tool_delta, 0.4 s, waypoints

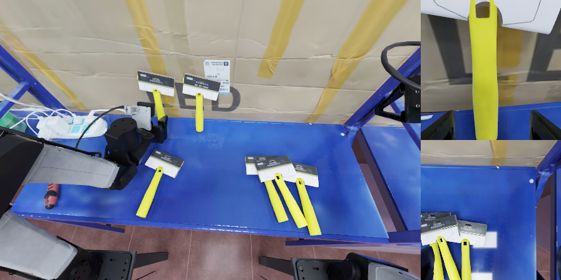R 356 245 212, 1 87 49, 100 0 -2, 98. L -188 468 377, 15 28 95, 99 -1 -16, 60. Camera 550, -1 85 52, 100 1 0

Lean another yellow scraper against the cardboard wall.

R500500500 L522505438501488501493
